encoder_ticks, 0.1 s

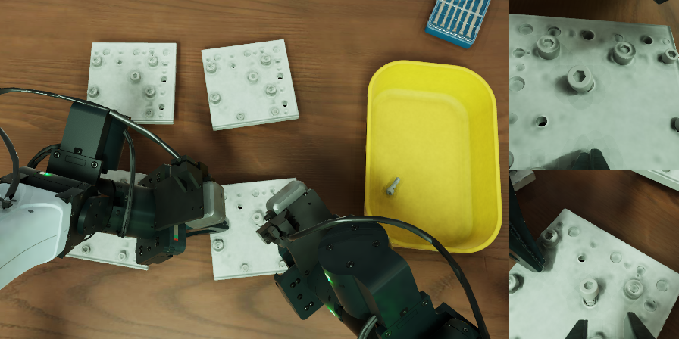R joints 39 72 27 3 0 -1, 267 -43 99, 56 46 -69, 63 -77 0, 16. L joints -17 105 47 -14 52 60, 280 38 48, -2 -80 -60, -99 -6 11, 0. Camera 142 4 712, 30 -2 -95, 0 -100 2
2497,2863,2360,2086,2045,2042,16,1860,3240,2588,1891,2644,2727,0

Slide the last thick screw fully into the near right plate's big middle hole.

2508,2971,2424,2112,2054,2048,4,1861,3251,2584,1892,2612,2726,0
